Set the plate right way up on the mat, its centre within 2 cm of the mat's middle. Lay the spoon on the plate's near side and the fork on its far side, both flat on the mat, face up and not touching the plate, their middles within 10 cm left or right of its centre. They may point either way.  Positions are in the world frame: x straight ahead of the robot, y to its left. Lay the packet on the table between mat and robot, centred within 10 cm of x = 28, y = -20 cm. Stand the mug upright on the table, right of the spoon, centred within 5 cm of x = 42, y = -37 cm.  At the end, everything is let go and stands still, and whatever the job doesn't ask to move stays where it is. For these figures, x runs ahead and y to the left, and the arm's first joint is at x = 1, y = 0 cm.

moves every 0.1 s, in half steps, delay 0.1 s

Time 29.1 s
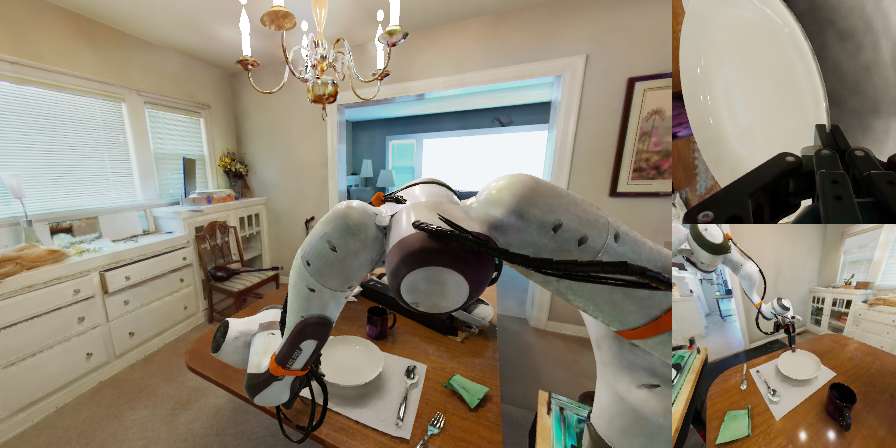C512 R492642418557568547447574458004e534520340

R503502499
R503502499
R503502499
R503502499
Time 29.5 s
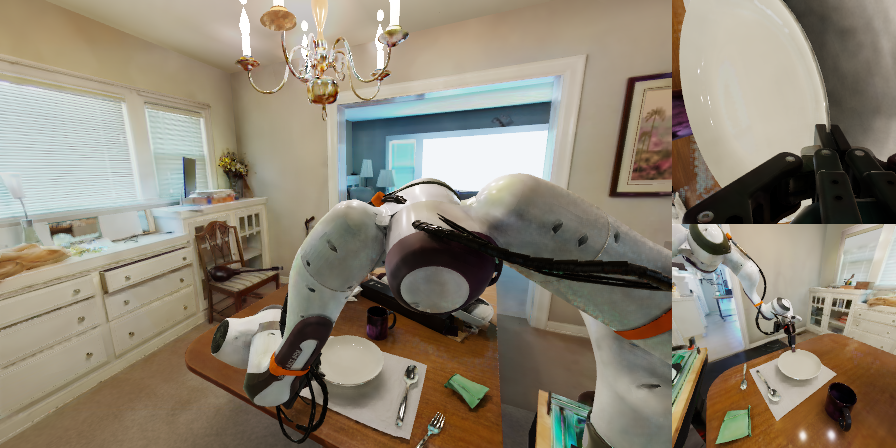C512 R492642418557568547448574457004e534520340

R503502499
R503502499
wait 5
R513502489
R529504482
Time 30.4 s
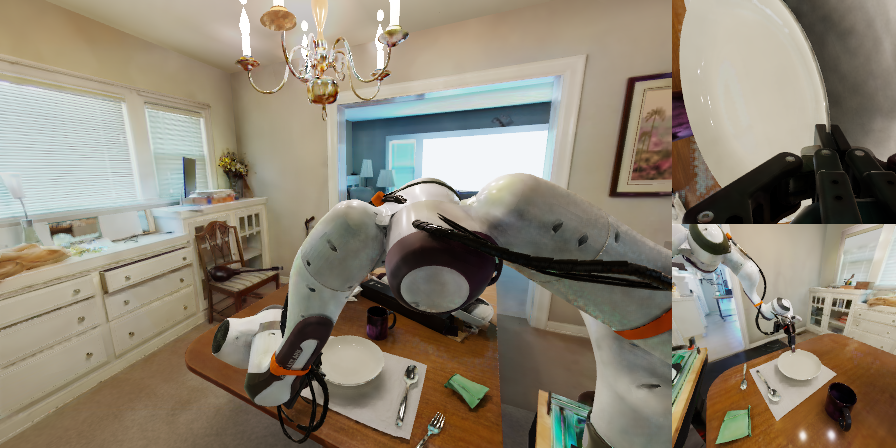C512 R493642418557568546448574457004e535519340

R543508471
R554508464
R543516469
R529522477
